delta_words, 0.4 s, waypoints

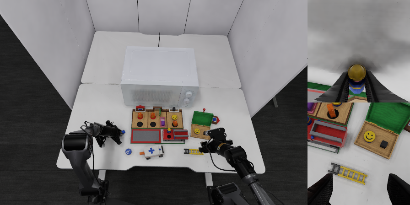R 301 881 308, -13 84 52, 97 0 25, 67. L -182 1056 424, 42 87 27, -54 -1 84, 19. Camera 1073, 2 85 52, 100 -2 0

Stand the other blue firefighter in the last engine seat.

R right 0 tipaway 0 open 1 L right 10 up 40 tipaway 9 cw 8 tipleft 6 close 14
